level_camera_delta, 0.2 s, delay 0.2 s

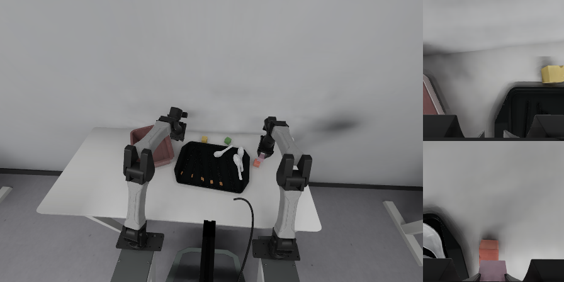R 297 801 523, 1 99 15, 93 4 -36, 25. L -175 785 629, 9 86 50, 99 -1 -16, 26. Camera 883, 1 78 62, 100 -2 0

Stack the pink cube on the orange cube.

R492523503495500498490 L578479474503529495503
